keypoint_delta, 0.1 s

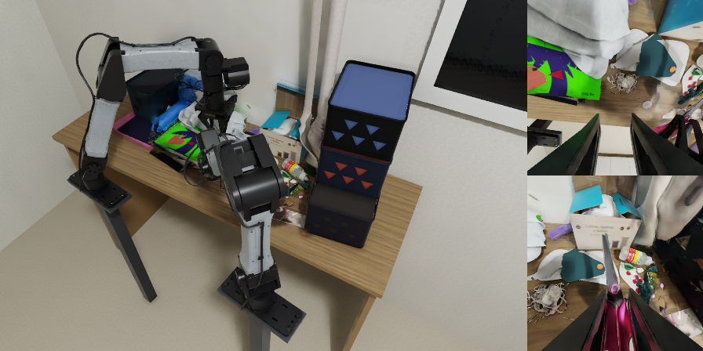R -20 772 771, 55 54 63, 81 -16 -56, 27. L -135 725 876, 1 100 -5, 95 -2 -32, 38. Camera 869, 0 73 69, 100 -1 0

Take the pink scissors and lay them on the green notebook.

R443520504514473506490476524 L542488469510497493499501486
